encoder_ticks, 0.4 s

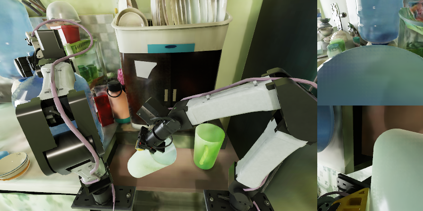R joints 70 79 50 -24 -1 70, 121 105 133, 19 57 -80, 6 -82 -57, 9. L joints 34 62 68 -11 -25 0, 257 488 429, 51 86 -8, 86 -51 -4, 94. Camera -259 1 559, 85 8 -52, 7 -100 -3
2840,2950,2619,1774,2031,2840,9,2433,2751,2822,1919,1762,2048,94

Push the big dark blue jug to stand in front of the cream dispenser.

2877,2885,2460,2279,2086,3014,0,2449,2785,2858,1961,1787,2047,94
